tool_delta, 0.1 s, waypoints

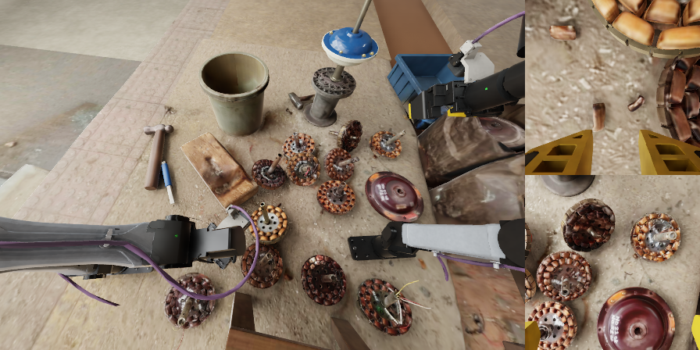R 423 302 332, -2 89 46, 100 -1 7, 93. L -77 560 58, 30 94 13, 76 -16 -63, 26. Camera 617, 2 89 46, 100 -3 0

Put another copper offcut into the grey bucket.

R500500500 L488484507507498498500
